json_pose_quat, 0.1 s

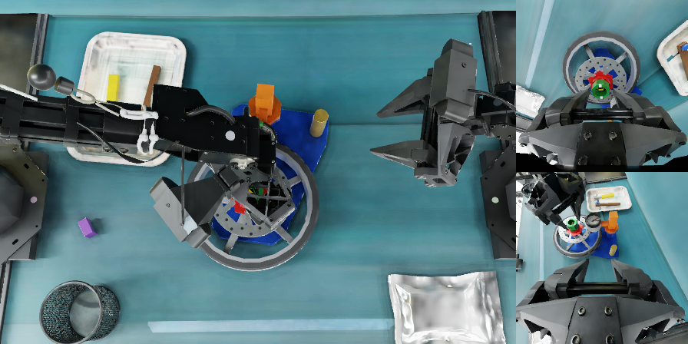R 69 -165 180, 16 73 -67, 98 -22 0, 51. L 0 22 116, 0 1 -100, 77 63 1, 51. Camera -163 5 775, 28 1 -96, 0 -100 -1
{"right": {"position": [0.069, -0.165, 0.180], "rotation": [0.253, -0.712, -0.572, -0.318], "gripper": 0.051}, "left": {"position": [0.000, 0.022, 0.116], "rotation": [0.003, -0.428, -0.904, -0.006], "gripper": 0.051}}

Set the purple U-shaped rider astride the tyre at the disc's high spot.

{"right": {"position": [0.069, -0.165, 0.181], "rotation": [0.254, -0.712, -0.572, -0.318], "gripper": 0.052}, "left": {"position": [-0.001, 0.033, 0.150], "rotation": [-0.001, -0.388, -0.921, 0.005], "gripper": 0.052}}
